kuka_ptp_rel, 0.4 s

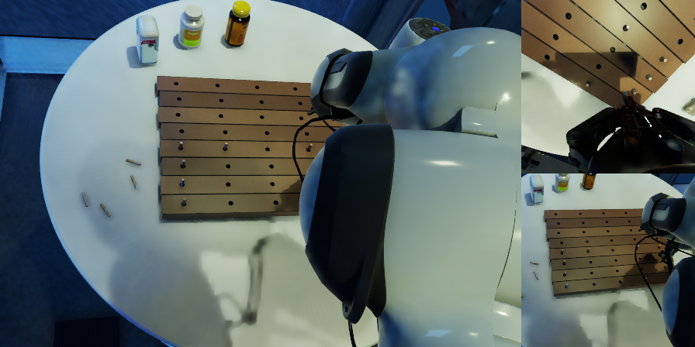R joints 7 28 -25 -117 11 137 118, 551 -192 96, -8 -7 -99, 62 -79 0, 4. Camera 105 192 850, 48 -22 -85, -6 -98 21

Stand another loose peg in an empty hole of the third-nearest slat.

PTP_REL {A1 6.40, A2 8.08, A3 -1.23, A4 11.31, A5 -7.51, A6 -11.68, A7 6.11}
GRIP(0.0)
